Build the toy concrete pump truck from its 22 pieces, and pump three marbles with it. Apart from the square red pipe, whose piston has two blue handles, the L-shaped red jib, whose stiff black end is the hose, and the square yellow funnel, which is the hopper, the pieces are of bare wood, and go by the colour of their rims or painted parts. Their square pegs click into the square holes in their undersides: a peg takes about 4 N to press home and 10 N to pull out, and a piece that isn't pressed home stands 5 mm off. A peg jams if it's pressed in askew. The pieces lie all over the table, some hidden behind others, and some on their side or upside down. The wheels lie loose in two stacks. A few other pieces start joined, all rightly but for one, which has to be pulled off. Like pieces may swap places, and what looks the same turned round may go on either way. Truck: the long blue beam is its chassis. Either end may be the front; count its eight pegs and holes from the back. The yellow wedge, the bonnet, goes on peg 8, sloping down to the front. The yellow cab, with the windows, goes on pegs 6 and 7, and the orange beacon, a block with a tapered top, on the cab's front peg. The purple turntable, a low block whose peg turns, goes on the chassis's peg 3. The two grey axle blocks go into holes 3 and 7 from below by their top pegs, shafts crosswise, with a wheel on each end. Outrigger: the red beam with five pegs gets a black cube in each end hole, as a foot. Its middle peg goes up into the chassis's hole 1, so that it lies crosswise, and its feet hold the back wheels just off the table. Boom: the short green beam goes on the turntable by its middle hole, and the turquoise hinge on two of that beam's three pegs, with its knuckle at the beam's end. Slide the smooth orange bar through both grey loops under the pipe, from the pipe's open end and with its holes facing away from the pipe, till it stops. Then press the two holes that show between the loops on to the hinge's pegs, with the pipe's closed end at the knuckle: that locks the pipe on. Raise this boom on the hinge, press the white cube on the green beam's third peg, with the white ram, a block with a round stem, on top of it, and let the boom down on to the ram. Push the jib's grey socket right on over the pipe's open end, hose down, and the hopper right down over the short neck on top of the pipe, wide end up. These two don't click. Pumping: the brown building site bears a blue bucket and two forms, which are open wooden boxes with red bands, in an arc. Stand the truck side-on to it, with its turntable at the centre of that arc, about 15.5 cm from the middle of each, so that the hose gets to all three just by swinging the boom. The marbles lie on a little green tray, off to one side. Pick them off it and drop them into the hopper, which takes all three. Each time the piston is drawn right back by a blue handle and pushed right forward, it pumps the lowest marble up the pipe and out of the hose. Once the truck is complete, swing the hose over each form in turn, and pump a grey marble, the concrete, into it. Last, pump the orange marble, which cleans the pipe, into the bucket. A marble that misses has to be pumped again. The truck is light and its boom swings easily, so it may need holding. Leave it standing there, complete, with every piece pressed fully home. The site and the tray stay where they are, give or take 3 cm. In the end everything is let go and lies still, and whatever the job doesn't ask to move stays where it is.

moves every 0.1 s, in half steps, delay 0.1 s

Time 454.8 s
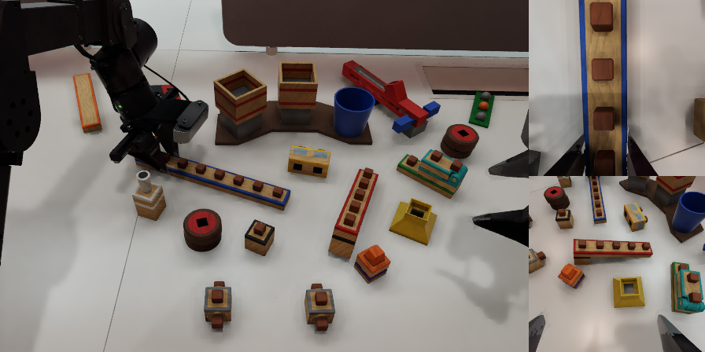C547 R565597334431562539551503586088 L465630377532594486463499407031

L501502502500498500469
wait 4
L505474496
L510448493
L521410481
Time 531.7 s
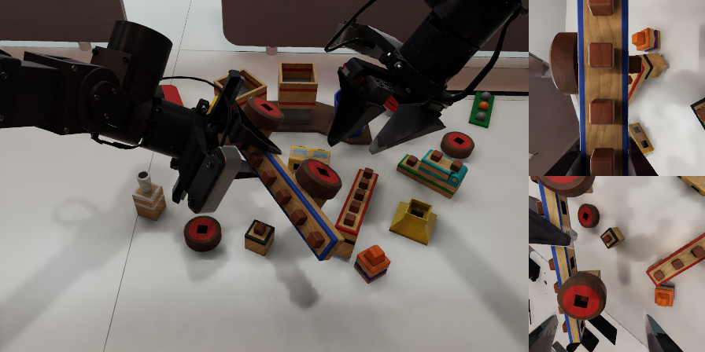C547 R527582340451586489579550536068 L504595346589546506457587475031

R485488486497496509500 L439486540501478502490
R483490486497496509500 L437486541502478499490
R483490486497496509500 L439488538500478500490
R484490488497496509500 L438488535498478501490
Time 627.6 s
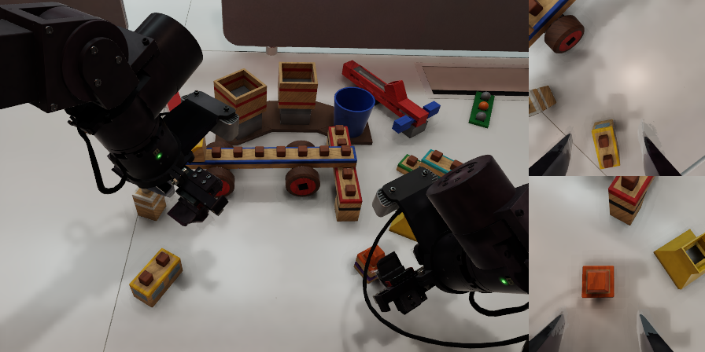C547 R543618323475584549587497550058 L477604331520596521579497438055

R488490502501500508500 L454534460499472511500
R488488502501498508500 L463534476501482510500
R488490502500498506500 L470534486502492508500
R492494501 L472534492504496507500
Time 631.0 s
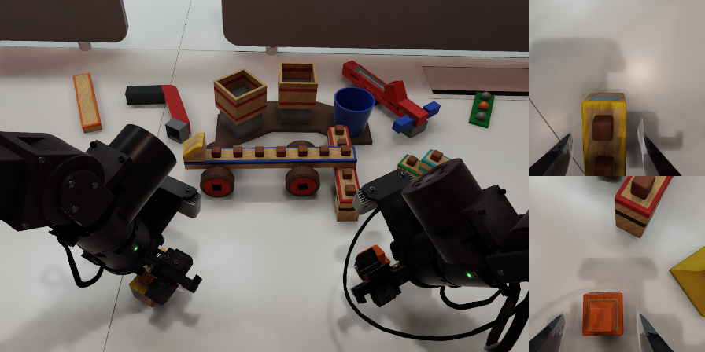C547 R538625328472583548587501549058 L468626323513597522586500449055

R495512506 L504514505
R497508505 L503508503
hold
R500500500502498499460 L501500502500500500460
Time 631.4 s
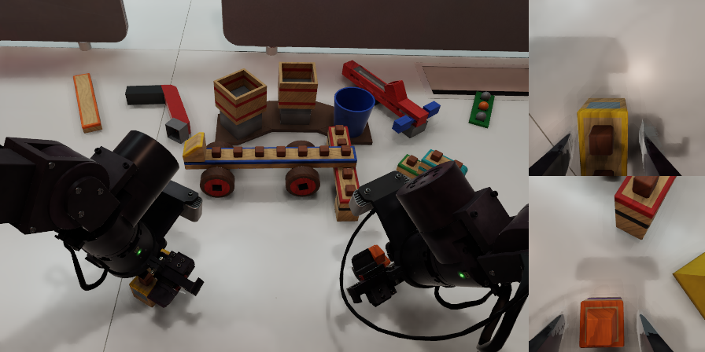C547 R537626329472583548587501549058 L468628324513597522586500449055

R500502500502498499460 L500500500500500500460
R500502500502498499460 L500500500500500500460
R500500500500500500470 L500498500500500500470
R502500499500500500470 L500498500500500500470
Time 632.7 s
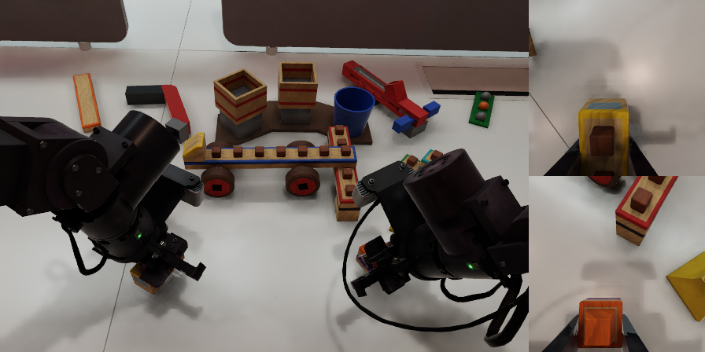C547 R537619330469582548585501552031 L470619327514596523585501448031

R497478499501474502490 L516442516496518501490
R492478501504468505490 L519458521496530501490
R490478501504462505490 L525470526496540501490
R488480502504456505490 L529478531497544499490
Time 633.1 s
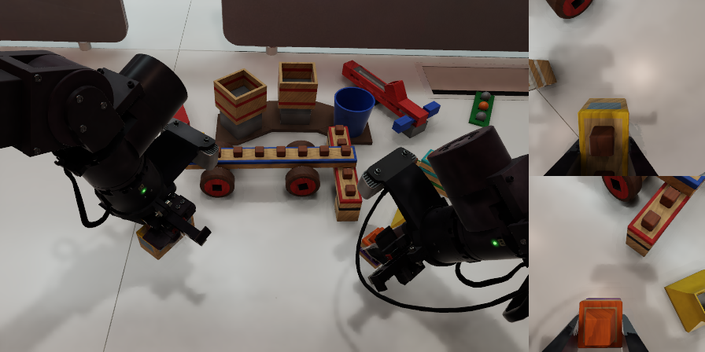C547 R537616330460581542574502567031 L474610332516596521575501434031

R488480502504456507490 L529482531499546498490
R487484500502456508490 L529484531499548498490
R487486498502454506490 L531484530499548498490
R489486497504454507490 L531484530499548498490
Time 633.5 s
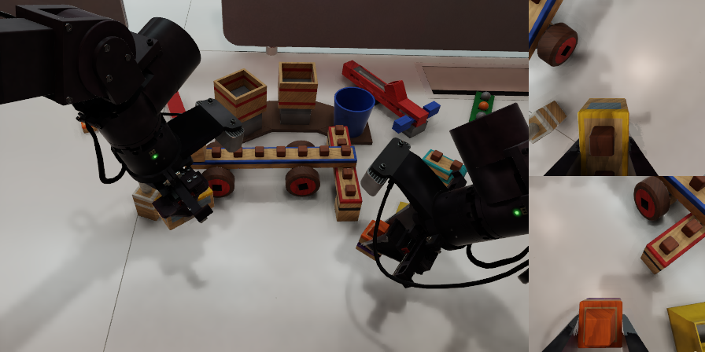C547 R536613330447579530554504584031 L479606340522596515553501415031

R489486497504456507490 L531484530497548497490
R489486497502456508490 L531482530497546497490
R489486497502454508490 L530484528497546497490
R490488495502454508490 L529486533497548499490
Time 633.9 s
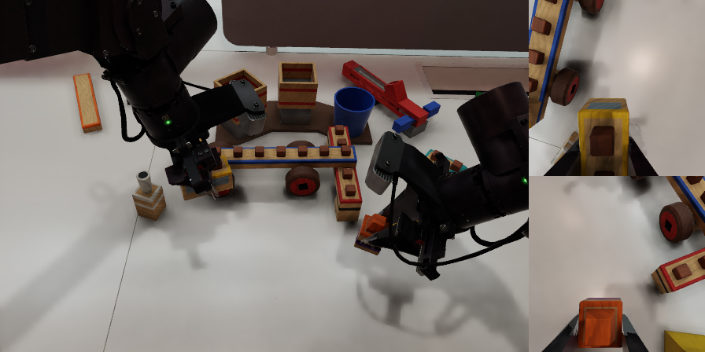C547 R535611331438576516530504595031 L485603347526596508527501404031

R489488493502454508490 L529490537497548499490
R491488492501464508490 L520504536497534497490
R493490492500474506490 L511514528497520497490
R494492494500482506490 L507516523497510497490
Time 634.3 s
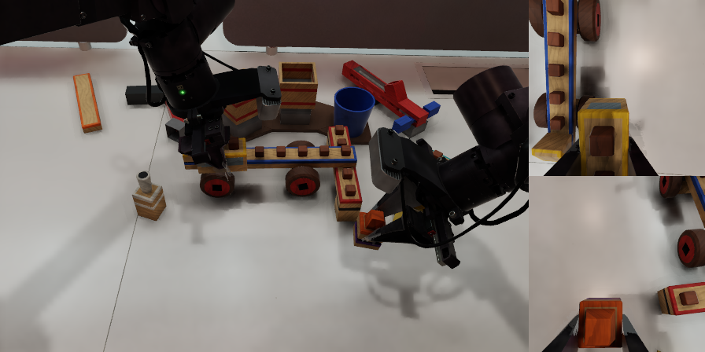C547 R535610331433574503508503600031 L488604356527596502506501400031

R494492495499486504490 L508510518499508496490
R494492495499488504490 L507508515499506496490
R494494495497490505490 L506506513497504497490
R494494494497492505490 L507506510
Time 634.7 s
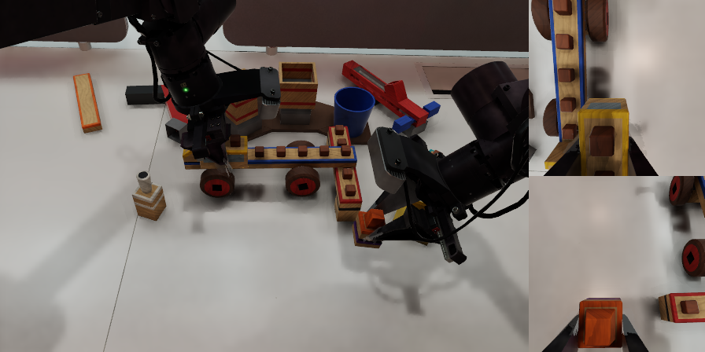C547 R535609331433574499501502600031 L489606360527596502503501400031

R494494495497492505490 L507504508497504497490
R494494495497494505490 L506504505497504497490
R492490496498480507490 L504502501
R492486496499466509490 L505500496
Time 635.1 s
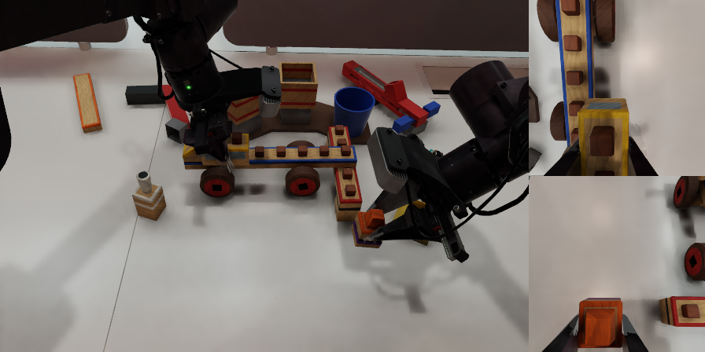C547 R534609331432573493492502600031 L489607362527596501501501400031

R494490494498474507490 L505498496
R494494489497488505490 L505498496
R495494491497496505490 L505498494
R494494494 L503498497
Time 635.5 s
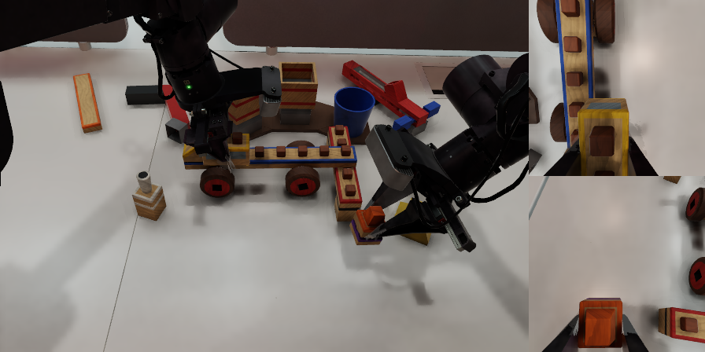C547 R534608331432572488485502599031 L489607362528596500501500400031

R494494494
R494494495
R496496495
R497498499
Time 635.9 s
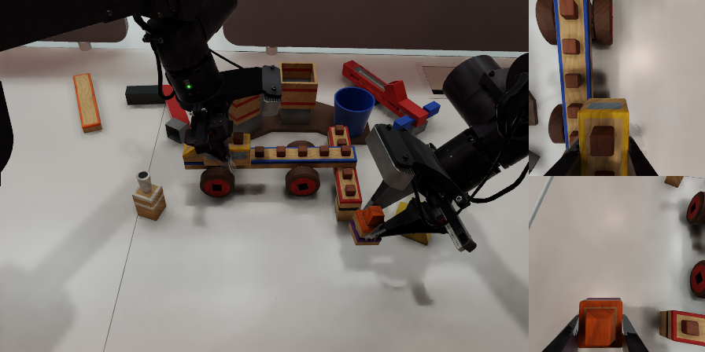C547 R534608331431571487484502599031 L490607361528596500501500400031

hold
hold
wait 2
L501504508
L500506519
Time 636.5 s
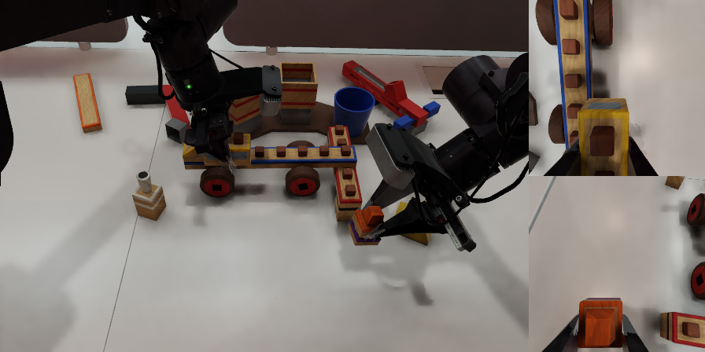C547 R534608331431571487484503599031 L490607362528596500501500400031

L500508525
L499506523
L500506519
L500504515
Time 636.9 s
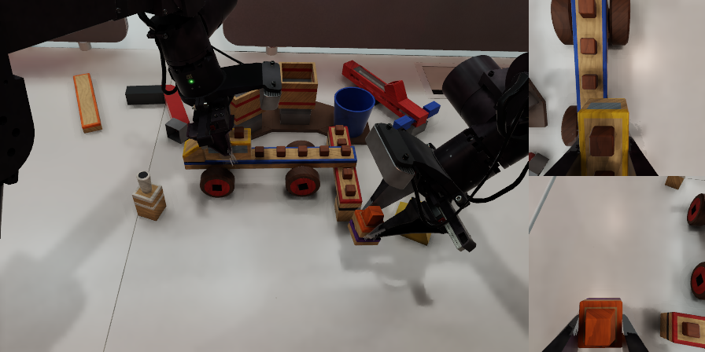C547 R534608331431571487484503599031 L490608367528596500501500400031

L500506513
L497506511
L497506511
L497504509
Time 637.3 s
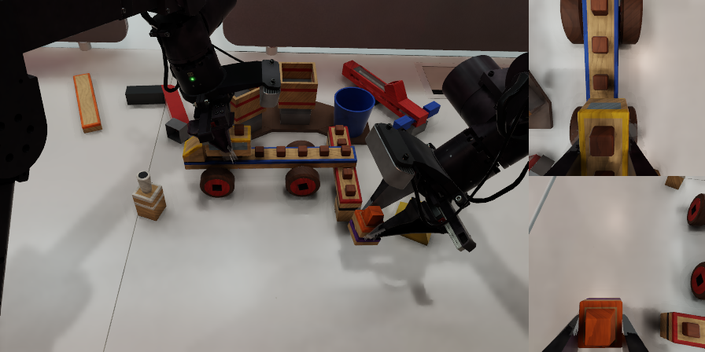C547 R534608331431571487484503599031 L489610369528596500501500400031

L496504508
L497502503
hold
hold
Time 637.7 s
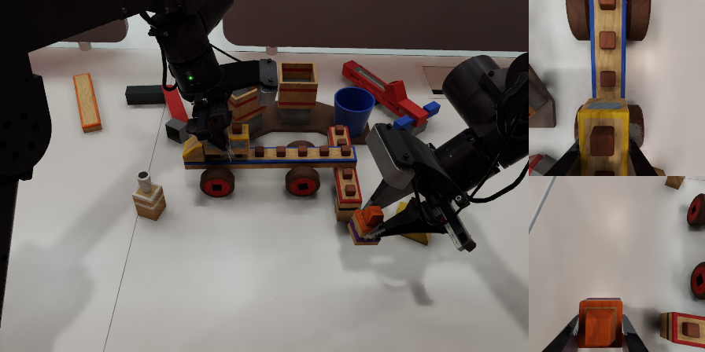C547 R534608331431571487484503599031 L489610370528596500501500400031

hold
L499502498
hold
L500504500
hold
L500504500
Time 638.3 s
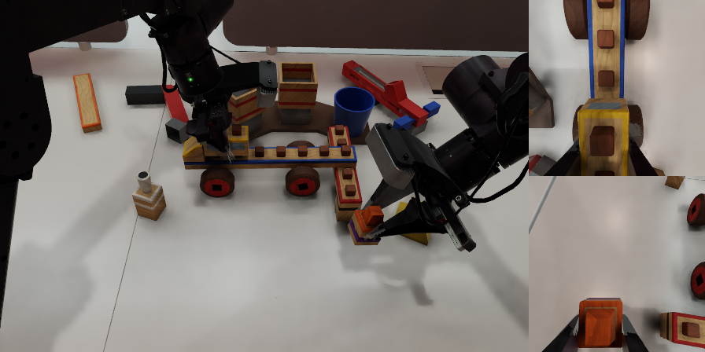C547 R534608331431571487484503599031 L489611370528596499501499400031

L500506500
L500506500
L500506500
L500506500
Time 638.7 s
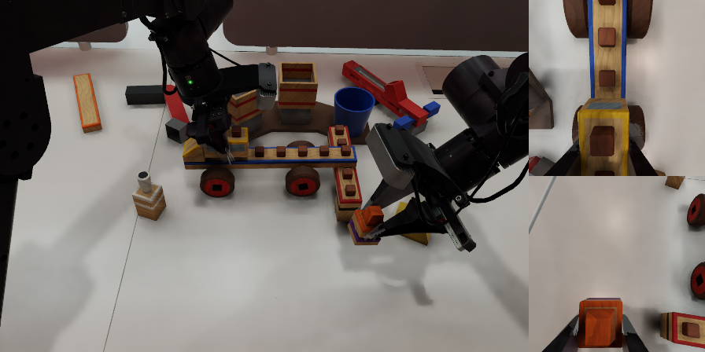C547 R534608331431571487484503599031 L489612370528596500501499400031

L500506500
L500508500
L500508500
L498510501
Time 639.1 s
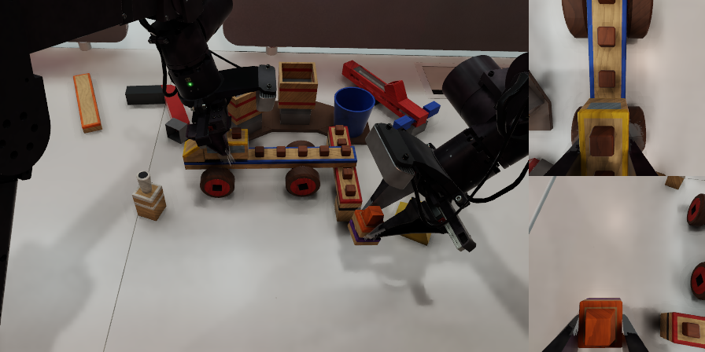C547 R534608331431571487484503599031 L489612370529596500501499400031

L500512500
L500514500
L500516500
L500518500
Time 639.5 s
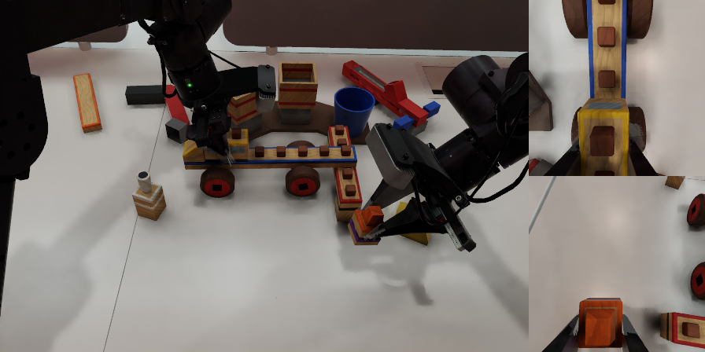C547 R534608331431571487484503599031 L489612370529596500501500400031

L498520501
L496520501
L494518502
L494518502500500506490
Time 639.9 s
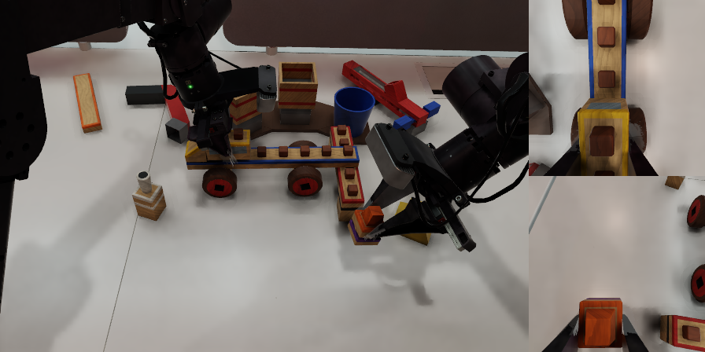C547 R534608331431571487484503599031 L489613370531595500501500400031

L494518500500500506490
L494518500500500506490
L494518502500500506490
L494518502500500506490
L494518500500500506490
L494518500500500506490
L494518502500500506490
L494518502500498506490
L494516500500500506490
L492518501500500506490
L492520502501500508490
L492522501501498508490
L492524501501498510490
L492524501501500510490
L492524501499500511490
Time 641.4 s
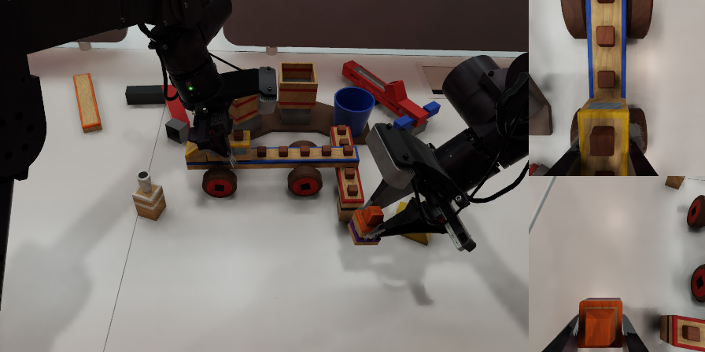C547 R534608331431571487484503599031 L489614370530595501500501400031

L490524501499500511490
L492526501499500511490
L492524501499498511490
L492524501499498511490
L492524501499500511490
L492524501499500511490
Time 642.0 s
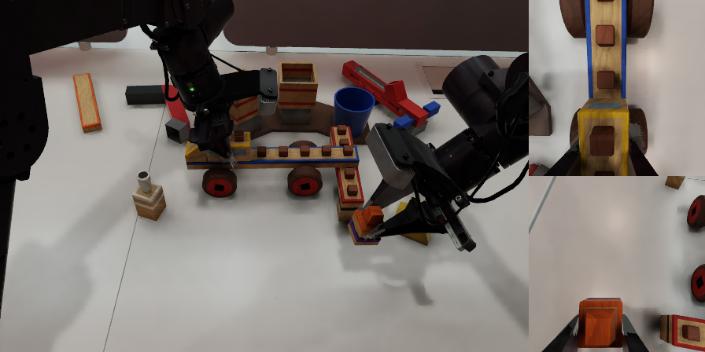C547 R534608331431571487484503599031 L489614370530596501500501400031

L492524501499500509490
L492524501501500508490
L492524501501500508490
L492524501499498509490
L492524501499498509490
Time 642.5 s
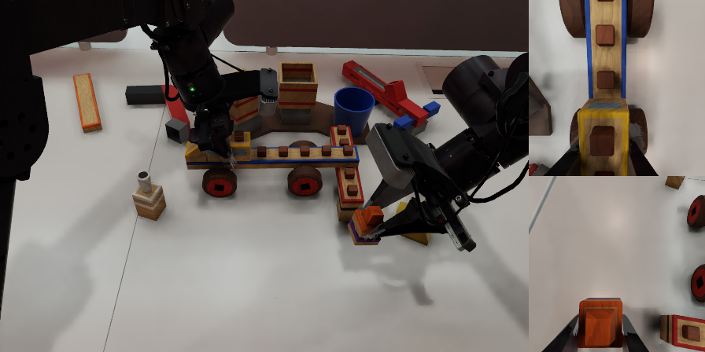C547 R534608331431571487484503599031 L489614370529596501500501400031

L492524501499500509490
L492524501499500509490
L492524501499500509490
L494518500499498509490
L496510499499498509490
L496506499501500508490
L498500501501500508490
L496500501501500508519
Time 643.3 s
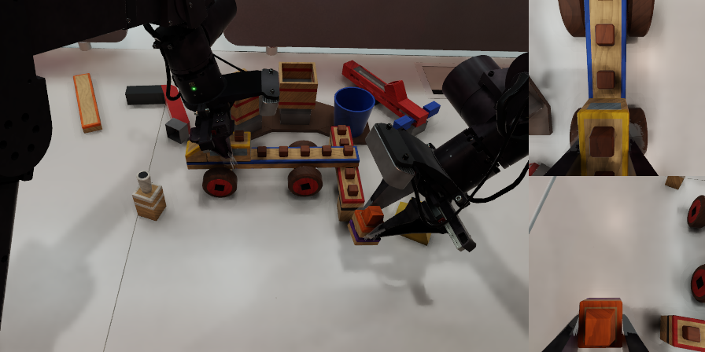C547 R534608331431571487484503599031 L490614370528596500500500400031

L496502499500498506519
L496504499499498504516
L496504499
L496504499
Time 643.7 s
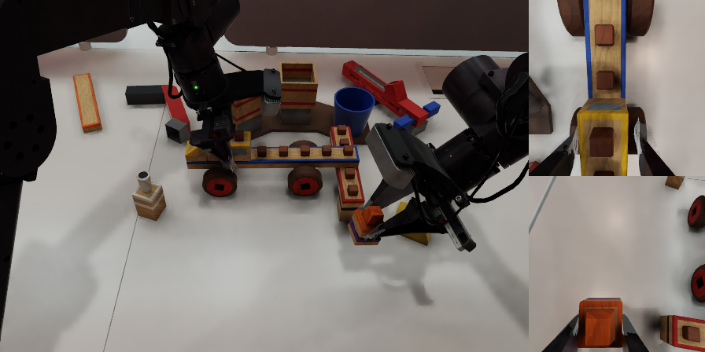C547 R534608331431571487484503599031 L490613370526596500500500400049

L496504499
L497504499
L493476498
L486448496
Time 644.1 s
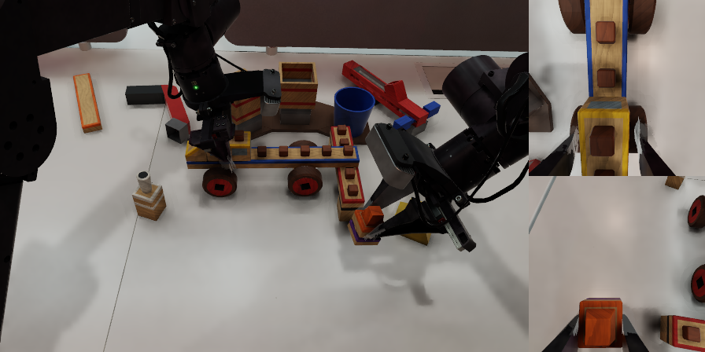C547 R534608331431571487484503599031 L489613370525597500500500400049

L486440475503492484500
L487448454507486470500
L501458451510482459509
L513470454511482457509
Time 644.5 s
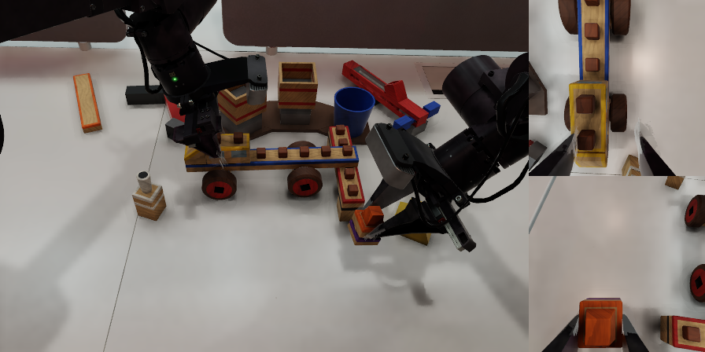C547 R534608331431571487484503599031 L486604362537593505508502400053

L515478455511482455505
L514476458513480454500
L513476460513480456500
L514476460513480456500
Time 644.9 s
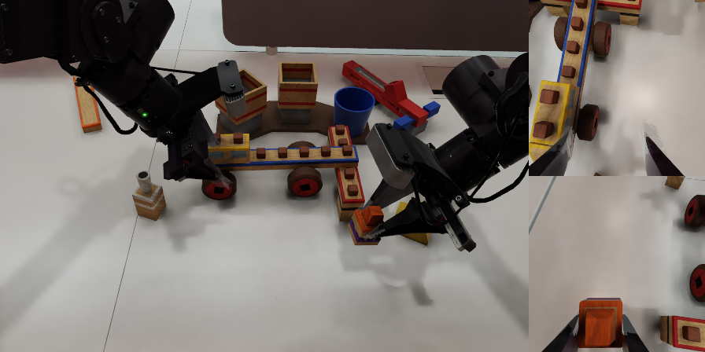C547 R534608331431571487484503599031 L487602350558580515521503402057

R483496499501496502490 L514474458513482456500
R468494500499492504490 L512472458513482454500
R448492502497488509490 L513476456513482454500
R436492504496486514490 L514478451513482456500
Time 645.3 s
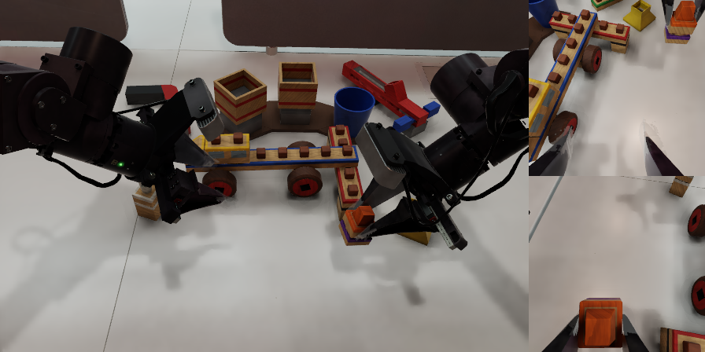C547 R528607330430569483479503598031 L488601340573562528534502406057

R438490503498486513490 L522494451512486465500
R445490505497488511490 L530508450509490474500
R453492504499492509490 L527516458507492483500
R453492502497490509490 L514502485507494489500
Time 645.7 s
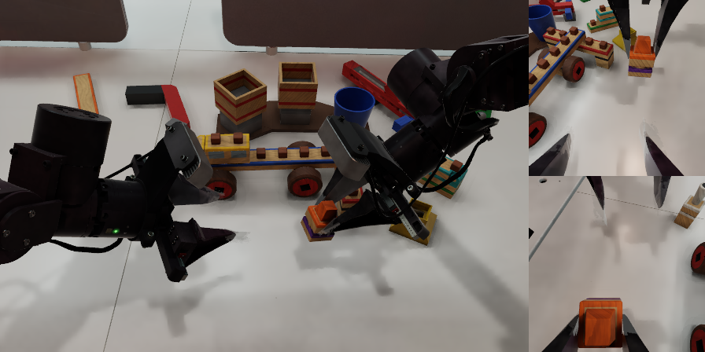C547 R517606331427564475470503595031 L492604328580549535541499409057

R453490502497490511490 L506490505506496494500
R456492501497490509490 L503488510507496496500
R473494502500494506490 L502490508505498496500
R479496500499496504490 L500492506
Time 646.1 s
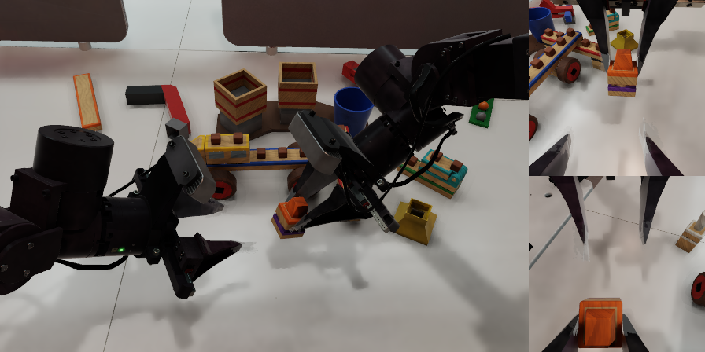C547 R510605331426559469463502593031 L492604328580547537542499409057

R480496502499496504490 L502492506
R477494501497496505490 L503494501
R480494502499496504490 L503496501
R484496501499496504490
